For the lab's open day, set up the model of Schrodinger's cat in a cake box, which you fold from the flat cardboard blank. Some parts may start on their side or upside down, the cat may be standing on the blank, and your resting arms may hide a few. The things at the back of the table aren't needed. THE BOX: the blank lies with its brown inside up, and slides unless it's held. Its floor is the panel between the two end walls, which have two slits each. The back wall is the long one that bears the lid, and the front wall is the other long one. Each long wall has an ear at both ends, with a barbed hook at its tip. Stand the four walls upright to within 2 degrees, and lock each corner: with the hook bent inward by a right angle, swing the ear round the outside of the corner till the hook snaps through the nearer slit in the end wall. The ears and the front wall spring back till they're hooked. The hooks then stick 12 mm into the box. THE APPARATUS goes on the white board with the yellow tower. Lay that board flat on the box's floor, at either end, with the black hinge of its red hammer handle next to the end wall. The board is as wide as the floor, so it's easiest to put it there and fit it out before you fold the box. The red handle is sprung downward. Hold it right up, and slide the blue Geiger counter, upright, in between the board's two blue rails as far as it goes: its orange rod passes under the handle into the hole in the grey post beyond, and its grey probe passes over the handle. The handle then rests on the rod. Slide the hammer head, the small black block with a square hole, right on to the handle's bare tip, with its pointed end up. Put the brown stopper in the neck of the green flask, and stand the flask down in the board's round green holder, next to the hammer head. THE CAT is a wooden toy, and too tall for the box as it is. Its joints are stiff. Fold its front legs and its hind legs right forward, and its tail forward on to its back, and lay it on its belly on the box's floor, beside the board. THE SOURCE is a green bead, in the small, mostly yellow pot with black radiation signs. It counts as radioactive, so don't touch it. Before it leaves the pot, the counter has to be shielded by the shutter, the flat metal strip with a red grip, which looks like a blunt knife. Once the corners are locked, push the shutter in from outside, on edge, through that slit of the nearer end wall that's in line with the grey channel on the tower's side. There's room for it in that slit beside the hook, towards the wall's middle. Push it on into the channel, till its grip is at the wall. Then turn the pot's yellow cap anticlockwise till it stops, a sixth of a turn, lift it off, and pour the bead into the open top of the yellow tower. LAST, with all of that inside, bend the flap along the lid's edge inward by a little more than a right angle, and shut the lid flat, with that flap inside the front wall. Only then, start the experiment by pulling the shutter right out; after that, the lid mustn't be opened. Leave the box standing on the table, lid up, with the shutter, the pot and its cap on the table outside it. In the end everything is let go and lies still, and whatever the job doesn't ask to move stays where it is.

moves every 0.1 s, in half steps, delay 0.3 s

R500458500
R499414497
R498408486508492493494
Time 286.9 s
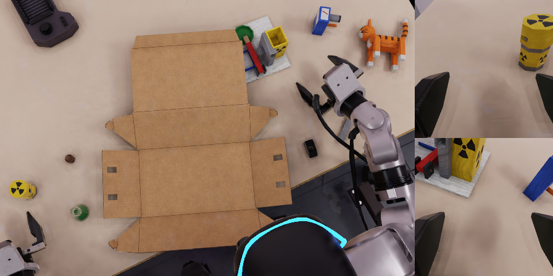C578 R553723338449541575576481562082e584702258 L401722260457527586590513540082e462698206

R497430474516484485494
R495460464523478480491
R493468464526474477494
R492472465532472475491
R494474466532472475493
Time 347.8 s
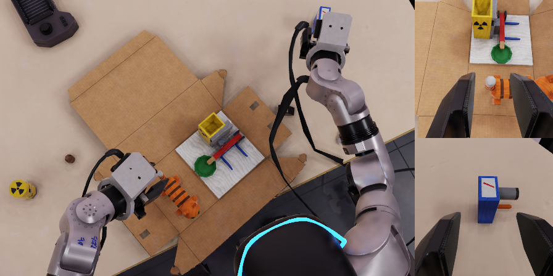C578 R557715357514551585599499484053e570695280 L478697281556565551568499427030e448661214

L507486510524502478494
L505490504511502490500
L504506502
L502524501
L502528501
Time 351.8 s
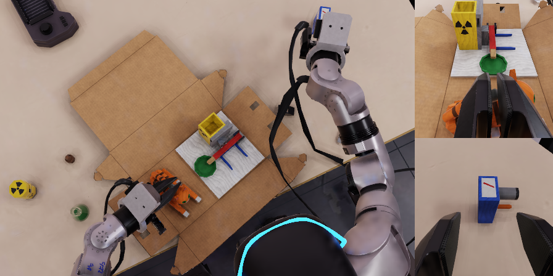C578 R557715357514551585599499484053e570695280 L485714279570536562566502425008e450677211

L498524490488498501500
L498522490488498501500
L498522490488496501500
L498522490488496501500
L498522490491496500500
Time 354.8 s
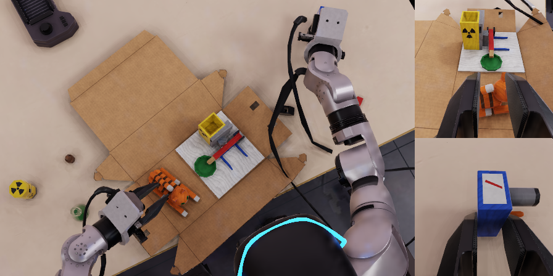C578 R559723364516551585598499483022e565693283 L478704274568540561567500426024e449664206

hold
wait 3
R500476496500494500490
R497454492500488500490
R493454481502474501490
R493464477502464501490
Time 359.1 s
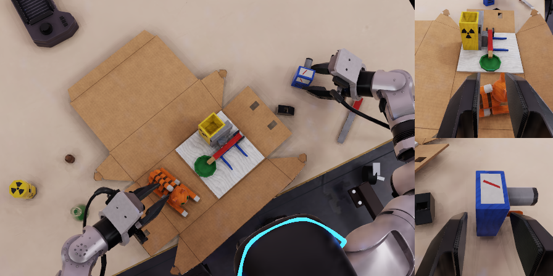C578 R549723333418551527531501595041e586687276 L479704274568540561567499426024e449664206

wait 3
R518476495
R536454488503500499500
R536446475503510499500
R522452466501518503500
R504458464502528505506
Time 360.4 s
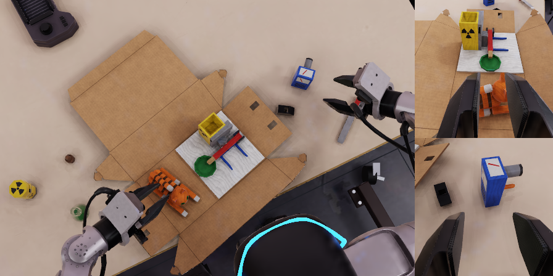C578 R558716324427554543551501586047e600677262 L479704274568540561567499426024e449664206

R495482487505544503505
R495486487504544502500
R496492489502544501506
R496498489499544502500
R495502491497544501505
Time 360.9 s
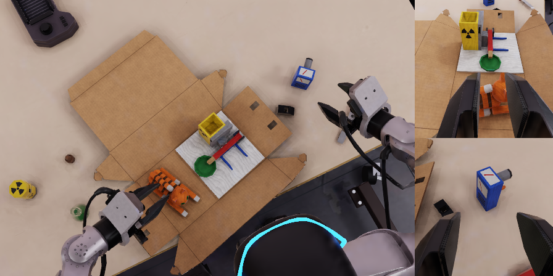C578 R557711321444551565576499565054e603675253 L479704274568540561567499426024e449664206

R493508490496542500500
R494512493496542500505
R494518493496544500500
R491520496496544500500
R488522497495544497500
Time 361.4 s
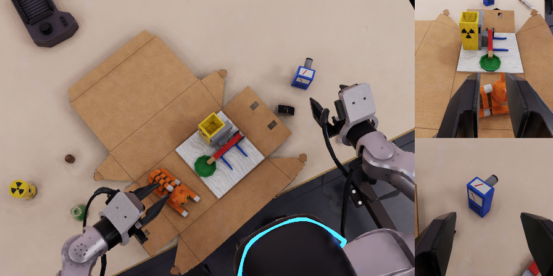C578 R554708321468549581593499537062e601681254 L479704274568540561567499426024e449664206

R487524500495542497500
R488526503495542497500
R488528507495544497500
R488524512497542496500
R492520507497528496500
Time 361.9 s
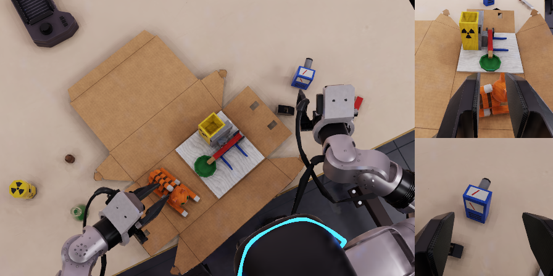C578 R551709323495549587600500506064e592692262 L479704274568540561567499426024e449664206

R494518508497520496500
R491514509499516497500e457526502
R489512510501514498500e453528500
R493508510502514496500
R494502513504514497500
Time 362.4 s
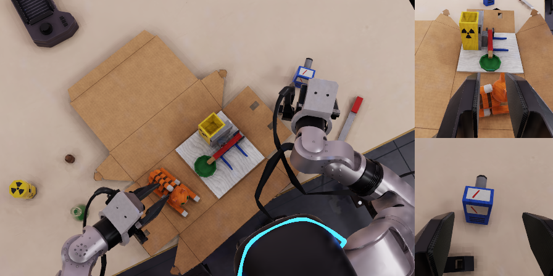C578 R548713326516551584598499482064e580700268 L479704274568540561567499426024e449664206

R489504510503512499500
R489508506500510500500
R490506502e472514494
R494502499
R496496498
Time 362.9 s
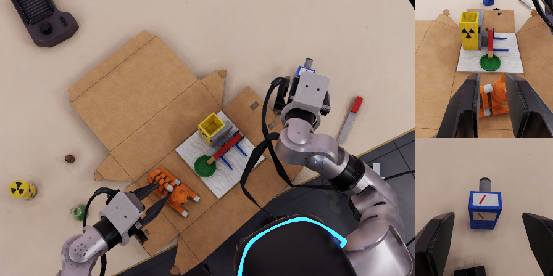C578 R547714329525551582596499472064e572703269 L479704274568540561567499426024e449664206

R495498497
R493498497
R491498496
R493498497
R495500497
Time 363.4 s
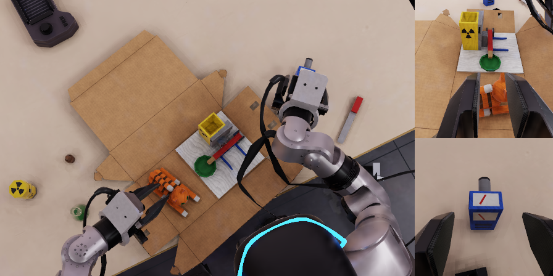C578 R547715329527551581595498469064e570704269 L479704274568540561567499426024e449664206

R496502498
hold
hold
hold
hold
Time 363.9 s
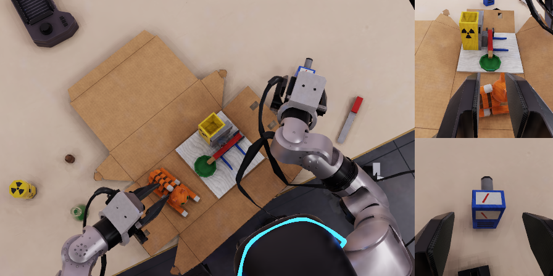C578 R546715329527551582595498470064e569705269 L479704274568540561567499426024e449664206

R502516510
R506528516
R507534519
R507528519
R506522516e489510490
R507518514e487510490
R511514514
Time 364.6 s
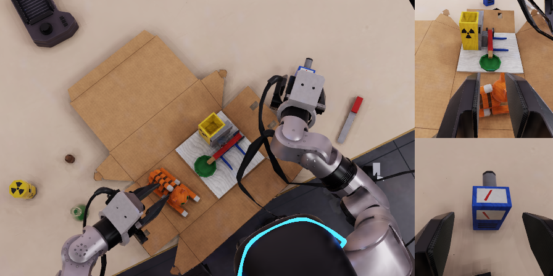C578 R547719331526551582595498470064e569705268 L479704274568540561567499426024e449664206

R512510517
R507510514
R507508514
R505504513
R505502509
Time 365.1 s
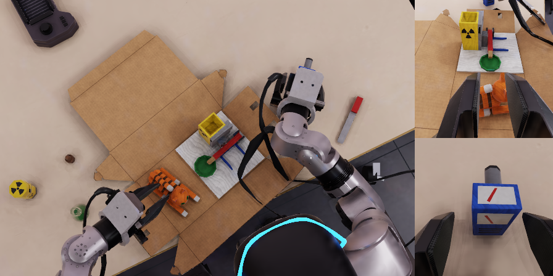C578 R547723333526551582596498471064e568706267 L479704274568540561567499426024e449664206

R504498506e495504497
R504496506504502502460
R505496504503500499460
R504498502501500498460
R502500501500500500466
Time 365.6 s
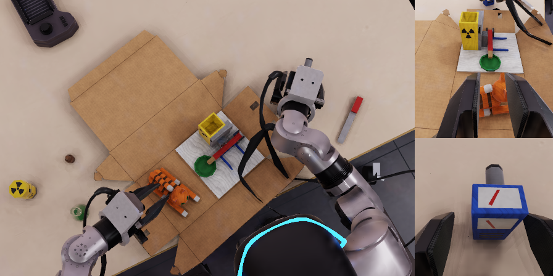C578 R548724335526551582595499470057e567706267 L479704274568540561567499426024e449664206

R502500501500500500466
R502500501500500500466
hold
hold
hold
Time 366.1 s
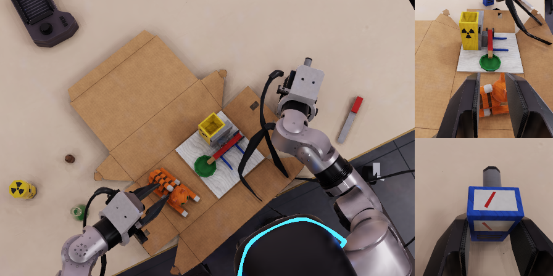C578 R548724335526551582595499470034e567706267 L479704274568540561567499426024e449664206

hold
R502470501
R500440500
R497436501
R483436499505494503490
R470434497509488500490e475496515
R468436498511488501490e470498512
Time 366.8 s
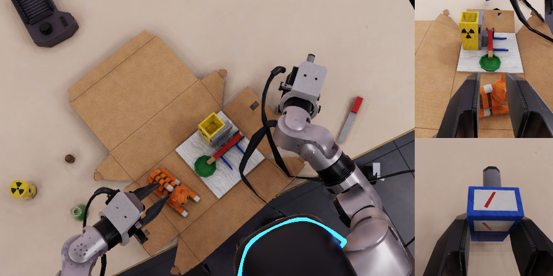C578 R548718336527550582595498470034e567706268 L479704274568540561567499426024e449664206

R460440497513484500490
R452440495518482500490
R439440494519478502490
R432446486517474501490e463502503
R428450480517472501490e459504498
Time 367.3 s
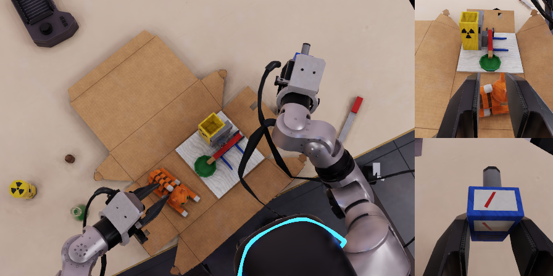C578 R542705335520544588598500478034e563704272 L479704274568540561567499426024e449664206

R439454480515474500490
R442454477518474500490
R429460467516466499490
R434468467513470501490e469504490
R433474460511468501490e466508484
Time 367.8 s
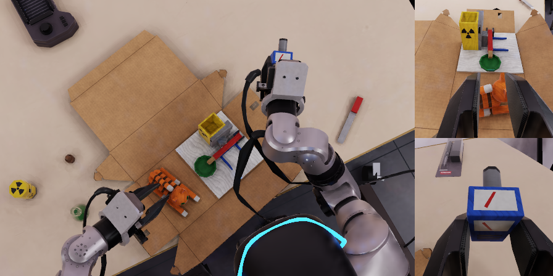C578 R530694333504532595600502495034e557704273 L479704274568540561567499426024e449664206

R433476453511466501490
R452480462512472499490
R447492449507466499490 L516504514491500509500
R443500438504462497490e489512477 L531508528484500519500
R452500447501468498490e486510478 L530510525485500517500
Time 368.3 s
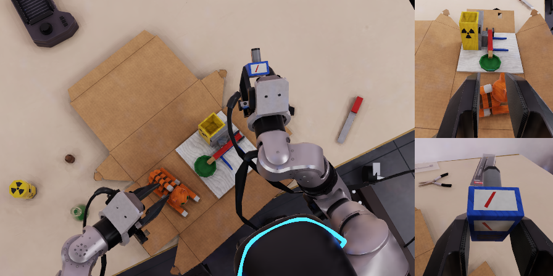C578 R518687325483523596599501517034e553705271 L479704274568540561567499426024e449664206

R458512443499468497490 L532522522481500518500
R463524432496464494490 L534530527479500521500
R465522437495468496490 L531524523482500520500
R476526438494468495490 L525536518479498521500
R484538435490468493490 L527542522479498521500
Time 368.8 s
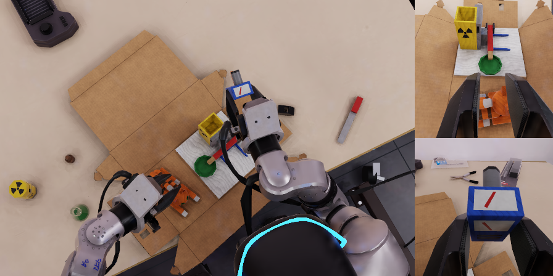C578 R510688315464522591593498537034e553707267 L485705279564552556566499425024e449666211

R488540437488470492490 L528540524482500520500
R497542439486474491490 L523546522482500520500
R506550439483476490490e554502479 L519550525483498523500
R513556440481476489490e589484504 L523552526483498523500
R513554444479480493490 L510534516490498517500
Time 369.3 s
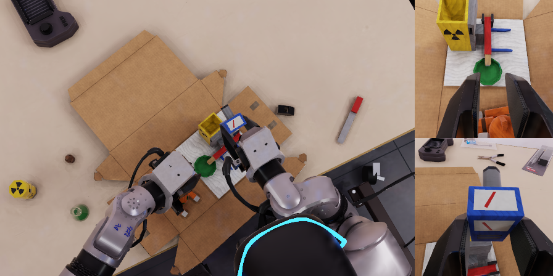C578 R508696303449531580583496555034e560709262 L493712285557567548566498425024e449673223

R512546450478488496490 L498516508496498509500
R509540453478492501490 L494502504
R507532461482492500490 L497498505
R506520472487494500490 L499496506
R500514482493496506490 L502496505
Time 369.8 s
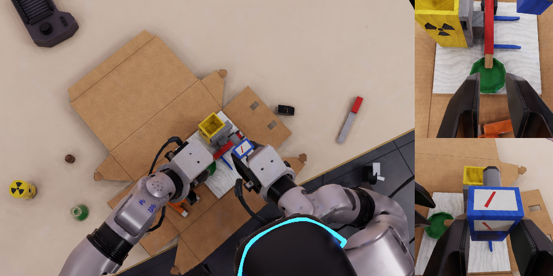C578 R513709293445547569576494565034e576705262 L497720287549577541566497425024e451677233

R498514486496498505490 L502496505
R497516492 L501498503
R498516495
R500518496
R500518496
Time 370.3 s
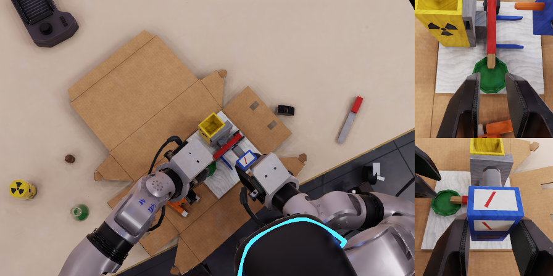C578 R515715289444552564574498567034e582702261 L496720288548577542567498425024e451677233

R501518498
R502514496
R499508497
R499504497e504494506
R499504497e504494506
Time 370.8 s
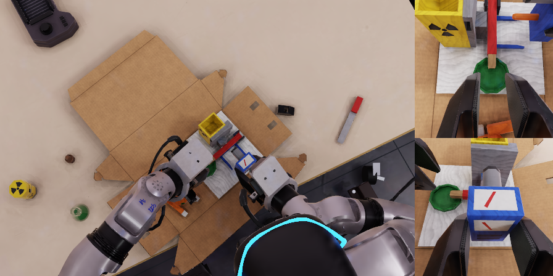C578 R515718289443551564574498567034e584702259 L496720288548577542567499425024e451677233

R498504495
R499504493
R500502496
hold
hold
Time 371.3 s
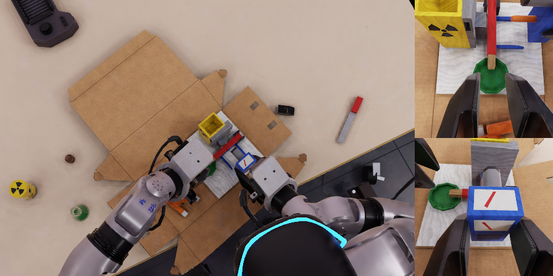C578 R515719289443551564574498567034e584702259 L496720288548577542566499425024e451677233

hold
hold
R503506499 L507512508
R507512499502500501490 L514526513502500501500
R505516503 L513534515
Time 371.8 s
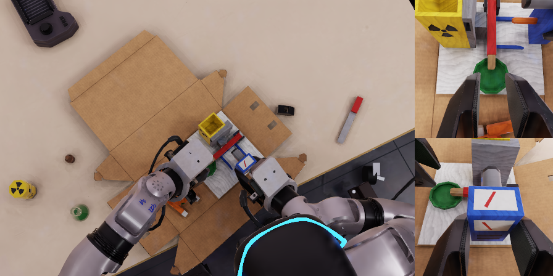C578 R515719288443552564574499567034e584702259 L496720288549577542566499425024e452677234

R503514508 L507536512501496503500
R498508510 L505530509
R496506509 L504528506
R493504510 L501518503
R490502511e495498515 L498514499
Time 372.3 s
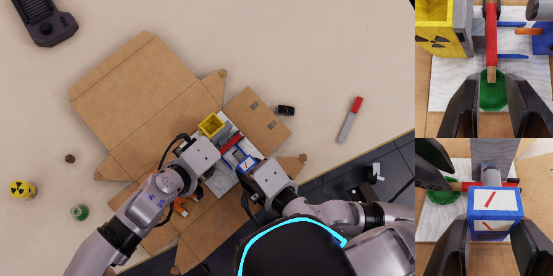C578 R516722288443551564575500567034e585701258 L500724291549576543566500425024e454680236

R495502506e499496513 L495510496497498501483
R499504502 L495508496497498501483
R502504501 L496508494497500501492
R504502502 L495508496
L495508496
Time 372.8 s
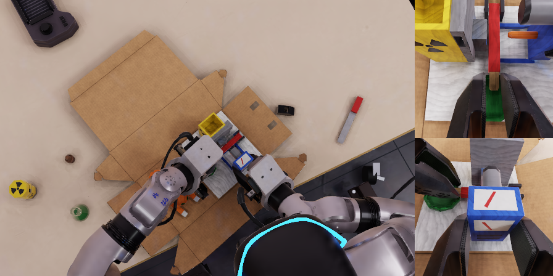C578 R514722290443551564574499567034e584701260 L501726292548576544566501425012e455682237

L495508496
L495506496
L495506496
L497494496494498504500
L497482496492498507500
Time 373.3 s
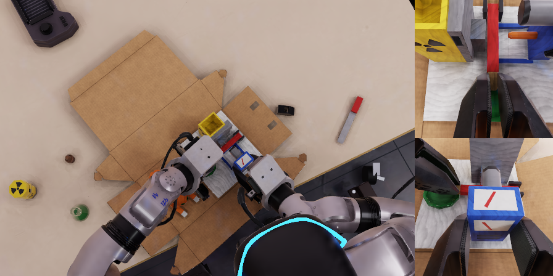C578 R514722290443551564574499567034e585701260 L501726292549575544566501425009e455681237

L501470498489498508500
L507462503492500507500
R503500504 L512458508496500505500
R503502504 L513462510496500503500
R503500504 L513466510499500502500
L511474510
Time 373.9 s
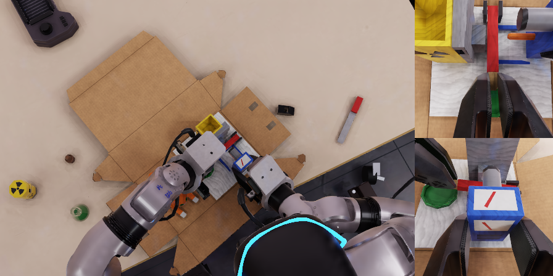C578 R514722289442551563574500568034e585701260 L500723291543582539567500426009e455679241

L511476510501502498500
Re504492511 L512474512500502500500
Re504492511 L512472512
R499504497 L512472512500500500500
R499504497 L511476510
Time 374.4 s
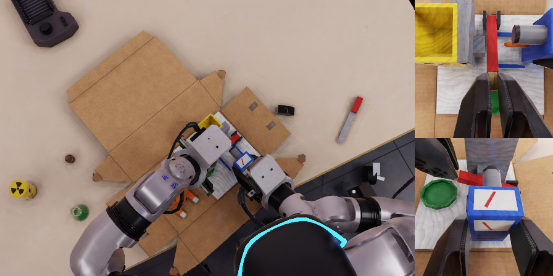C578 R514722290443551564574499567034e585701260 L501719292540584537567501426009e457677244

R499504497 L511478510
L509482509
L507482508
L507482508
L507482508
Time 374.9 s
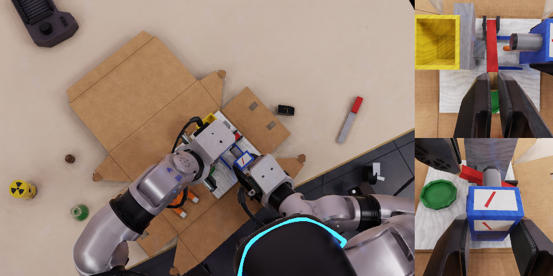C578 R514722290443551564574499567034e585700261 L502717293538586535568500426009e458675247

L507484508
L506490507
L505492504
L503496504
hold
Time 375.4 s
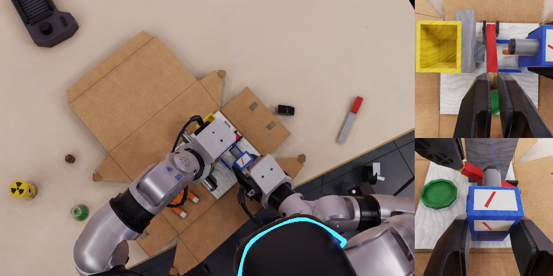C578 R514722290443551564574499567034e585700261 L503716294539585536567500426009e458675247

hold
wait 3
R493498506 L498504499
R484496510503498499490 L497506496
R479496517 L497506496
R479498517 L498506495
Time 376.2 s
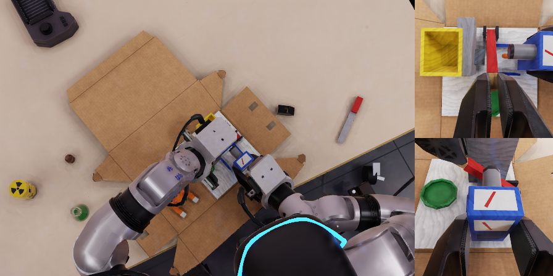C578 R514722290443551564574499567034e584700261 L503715294539584537567501426009e458674247

R483498518 L499506493
R484498515 L499506493
R487498514 L499508493
R487498514 L498508495
R487498514 L498506495
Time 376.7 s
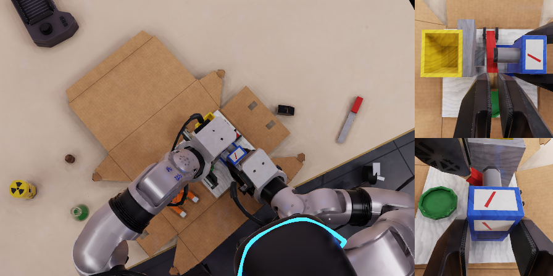C578 R511722293443551565574497568034e581701264 L503715295540584538567502426009e458674247

R487498514 L499506493
R491498509 L498506495
R493498506 L500506496
R496496505 L500506496
R496498503 L500504496
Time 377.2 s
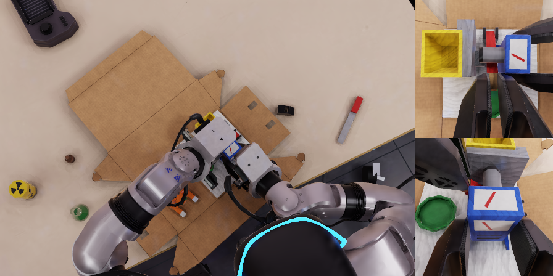C578 R509722295443551565574497568034e579702266 L503715295540583538567502426009e458675247

R496496503 L500504496
R496496503 L499504497
R497498501
hold
hold
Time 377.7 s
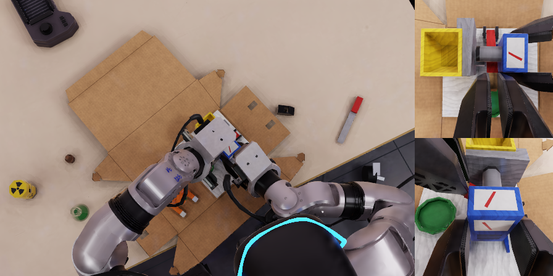C578 R508722296443551564574497567034e578702266 L503715295539584538567502426009e458675247

hold
hold
hold
hold
hold
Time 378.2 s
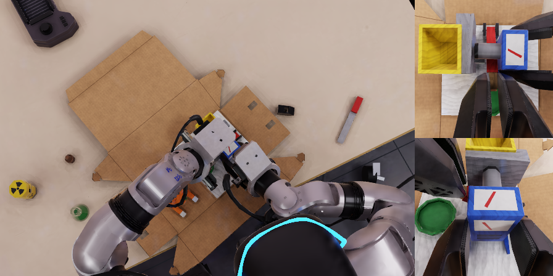C578 R508722296443551564574498568034e578702266 L502716294539584537567501426009e458675247

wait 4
R500498500 L500502500
R501498498 L499504497504500497500
L499504497
hold
R501498498500500500514 L498502499499502502514
R501498498500500500514 L498502499499500502514
R501498498500500500512 L497502501501500503509
L494498508
L495496506
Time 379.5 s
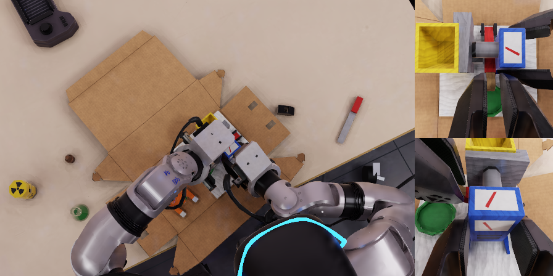C578 R508722296443551565574498567040e578702266 L503716293541584536566500425017e457675246

L496498505
L496498505
L496498505
L498498504
hold
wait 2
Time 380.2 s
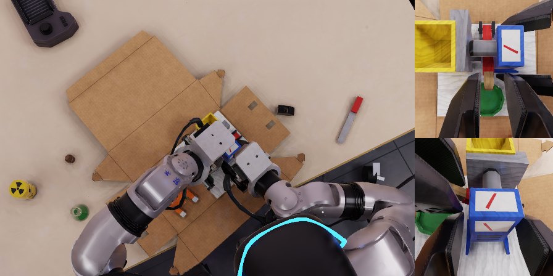C578 R508722296443550565574498567047e578702266 L503717293541584536566500425022e457675246

hold
R513478486 L493474492
R529454471 L485448484
R530436492498492499500 L478448472497506501500
R524432520498484499500 L476462467496510505500
R516446532496484498500 L480478471495512506500
R517454543496482500500 L478488472494516508506
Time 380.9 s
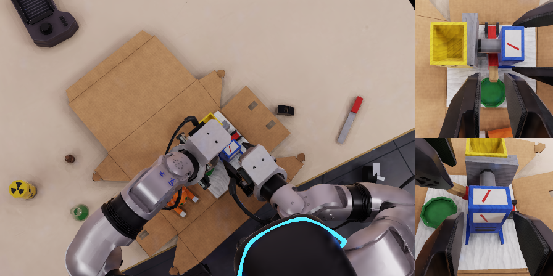C578 R511717293443551564574497567047e581700267 L500711293539584538567502426022e456672245

R519460553494478499500 L470496470494518513506
R525460565495478496500 L464500468493520514500
R531464565495472497500 L463500465492524516505
R541472568495468497500 L458500463492526518505
R538478560499476497500 L466502469492522516500
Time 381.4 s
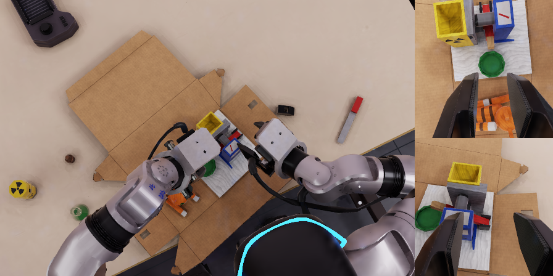C578 R517707302436555554562496578047e589685273 L494706286537587531559504419027e452665240

R545490559501474498500 L465504466492522516500
R556504555500470496500 L459502461492526518500
R553504551503478495500 L463502470493520514500
R552512540504478495500 L467504471493520514505
R555530528501476494500 L466502469491520514505
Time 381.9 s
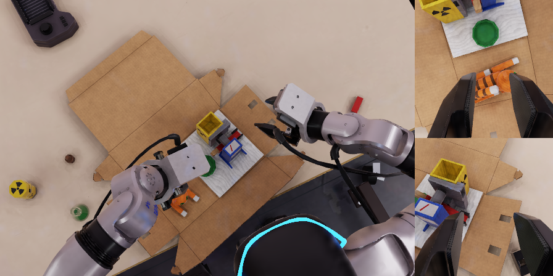C578 R525705311427560532541501591047e594673273 L486705279531593521543506410032e450658234

R559536530503476493500 L462500469492520516500
R552534522503480495500 L468502474494518513500
R539530511504486497500 L477504478495514511500
R532524508503490499500 L482502483494512508500
R525520507503492499500 L484502486495510506500
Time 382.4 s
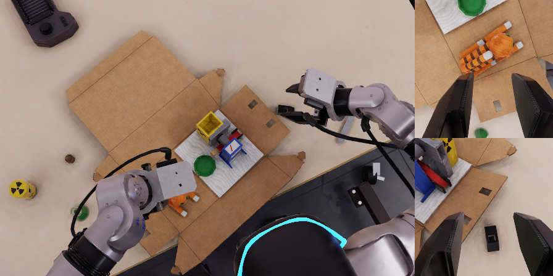C578 R536712316424563517523502597047e595672272 L478704273523596513528506404036e449655228

R520514509 L484504488496506505500
R518510508503496499500 L485504491497504505500
R514508507 L488504492
R514508507503498499500 L489504490496502503500
R514508509502498501500 L489502490496504503500
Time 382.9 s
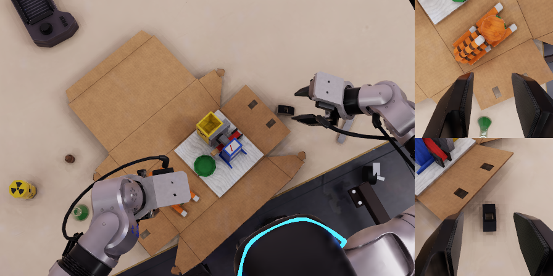C578 R541718316424564510515502599047e595675271 L474704270519598510520506402036e449654225

R515508509502498501500 L489502490496504503500
R511504510 L492504494
R507496510 L495504496
R503494508 L495504496
R503494508 L497504496
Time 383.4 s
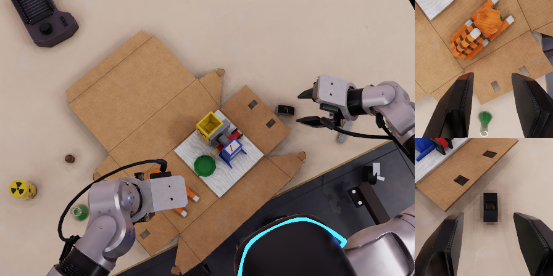C578 R544721316424564508512502599047e595677271 L473703269517598508516506401036e449654223

R503494508 L497504496
R505494509 L497504496
R503494508 L498504499
R501494507 L498502499
R500496504
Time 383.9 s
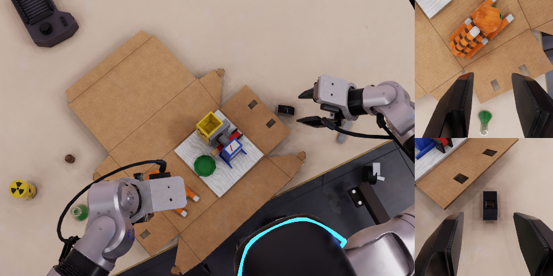C578 R544721316424564508512502599047e595677271 L472704268517598508516505401036e449653223

hold
hold
hold
R491516500
R484528501
